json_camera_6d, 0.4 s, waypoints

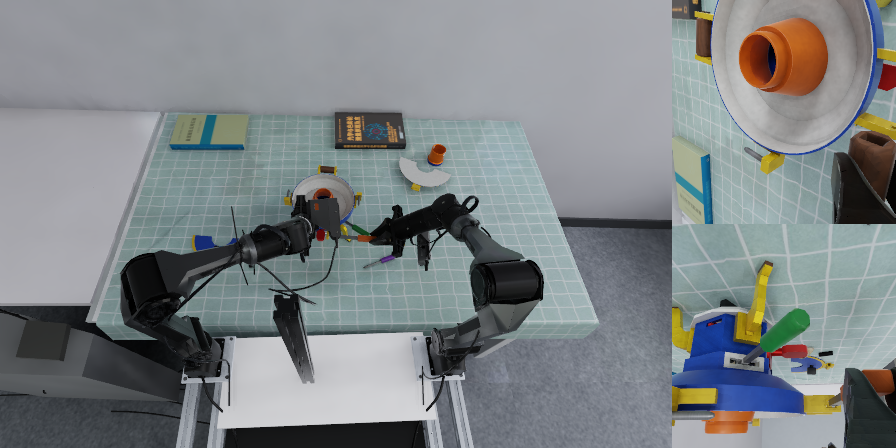R 106 38 946, -72 31 63, -9 85 -52, 16. L -76 -4 905, 2 -12 99, 5 99 12, 19. Camera 968, 2 -52 -85
{"right": {"position": [0.106, 0.038, 0.946], "rotation": [0.692, 0.433, 0.577, -0.091, 0.846, -0.525], "gripper": 0.016}, "left": {"position": [-0.076, -0.004, 0.905], "rotation": [0.999, -0.049, -0.022, 0.051, 0.991, 0.123], "gripper": 0.019}}

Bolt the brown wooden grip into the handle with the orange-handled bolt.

{"right": {"position": [0.107, 0.038, 0.946], "rotation": [0.692, 0.433, 0.577, -0.091, 0.846, -0.526], "gripper": 0.000}, "left": {"position": [-0.050, 0.005, 0.917], "rotation": [0.997, 0.071, -0.029, -0.063, 0.973, 0.224], "gripper": 0.000}}
